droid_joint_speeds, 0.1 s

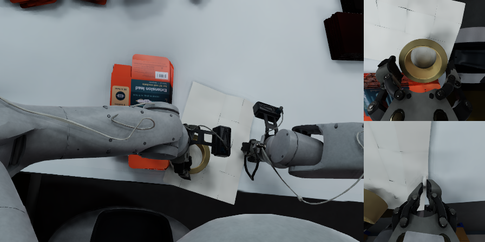R joints 11 -57 -61 -107 71 35 -13, 312 -225 24, 17 -2 -99, -13 -99 0, 8. L joints 31 -63 8 -93 45 -12 -35, 277 -43 49, 0 -53 -85, -100 -1 0, 112. Camera 132 226 874, 26 -27 -93, 7 -95 30

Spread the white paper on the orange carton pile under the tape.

[0.00, 0.00, 0.00, 0.00, 0.00, 0.00, 0.00, 1.00, 0.00, 0.15, 0.01, -0.07, 0.04, -0.05, 0.07, 0.30]
